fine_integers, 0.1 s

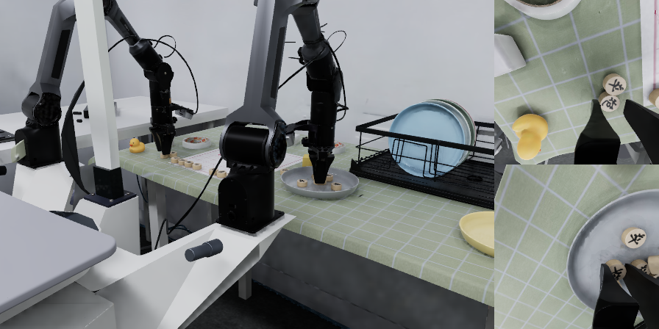R 316 -272 38, 0 0 -100, 88 47 0, 23. L 314 222 28, 0 0 -100, -42 -91 0, 33. Camera -567 -676 372, 79 54 -30, 57 -82 0
31566,-27160,3827,16178,26903,-64,2335,31399,22229,2778,-30666,6735,67,3334

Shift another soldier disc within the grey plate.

31371,-27178,3167,16380,26862,17,1618,31398,22247,2771,-30661,6738,64,3234
